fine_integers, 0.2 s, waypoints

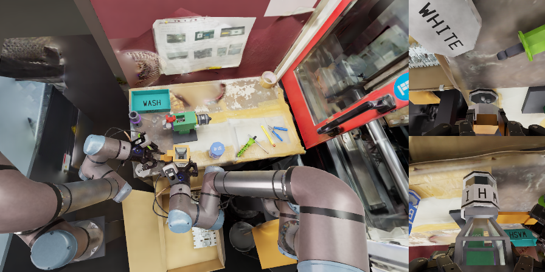R 261 -3 129, 83 -11 -55, 15 99 1, 68. L 291 84 72, -13 -75 -65, 99 -15 -1, 35. Camera 63 10 982, 32 -15 -94, -17 -98 10
26074,-311,12904,1669,21514,-693,6834,29060,8408,7199,18543,15951,-8700,3480

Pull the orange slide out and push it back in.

26060,-317,12909,1674,21527,-695,2753,29083,8571,7198,18548,15969,-8685,4
